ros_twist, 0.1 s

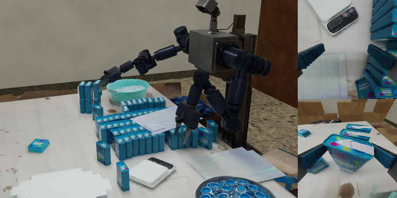R 633 -361 203, 87 -14 -47, -15 -99 1, 87. L 397 420 134, 30 0 -95, -2 -100 0, 91. Camera 1040 1739 864, -32 -88 -34, -94 34 0

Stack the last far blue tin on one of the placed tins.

right_twist: {linear: {x: 0.001, y: 0.004, z: -0.002}, angular: {x: 0.00, y: 0.00, z: 0.00}}
right_gripper: {position: 0.070}
left_twist: {linear: {x: 0.000, y: 0.000, z: 0.000}, angular: {x: 0.00, y: 0.00, z: 0.00}}
left_gripper: {position: 0.091}
